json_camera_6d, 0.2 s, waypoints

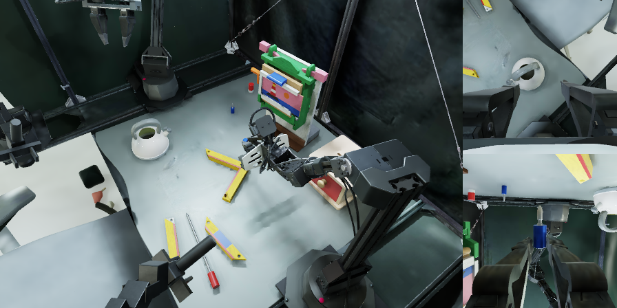R 46 -37 915, -49 -37 79, -84 44 -31, 13. L -318 -310 840, -8 93 36, -98 -15 14, 48. Camera 794, -1 -65 -76
{"right": {"position": [0.046, -0.037, 0.915], "rotation": [0.231, 0.817, 0.529, -0.841, 0.441, -0.314], "gripper": 0.013}, "left": {"position": [-0.318, -0.310, 0.840], "rotation": [-0.185, 0.344, -0.920, -0.979, -0.145, 0.143], "gripper": 0.048}}

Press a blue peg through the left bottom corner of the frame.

{"right": {"position": [0.046, -0.024, 0.916], "rotation": [0.167, 0.803, 0.572, -0.837, 0.422, -0.348], "gripper": 0.000}, "left": {"position": [-0.318, -0.310, 0.840], "rotation": [-0.184, 0.345, -0.920, -0.979, -0.143, 0.142], "gripper": 0.048}}
